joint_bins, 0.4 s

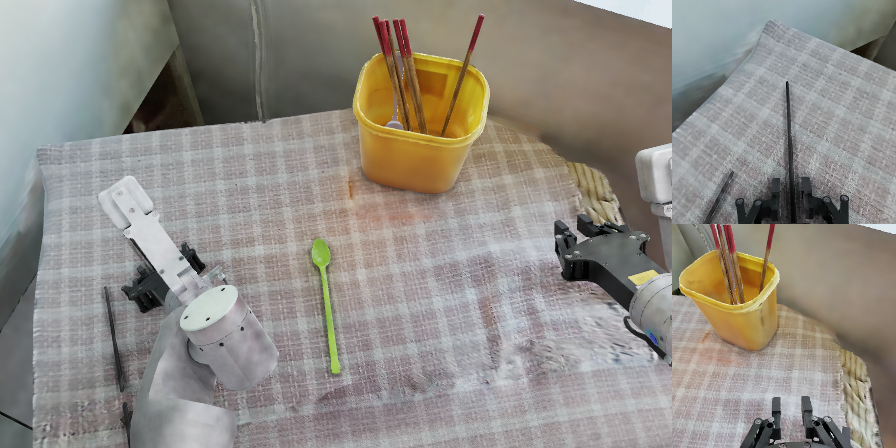R joints -1 66 -26 -129 79 22 -39, 437 -239 159, 81 15 -57, 15 -99 -4, 19. L joints -13 3 22 -88 -47 30 68, 519 219 20, 63 40 -67, 54 -84 0, 20. Camera 140 52 853, 44 -6 -90, -14 -99 0

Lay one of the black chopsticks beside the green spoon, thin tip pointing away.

128 128 128 128 128 128 128 72 128 128 128 128 128 128 128 67
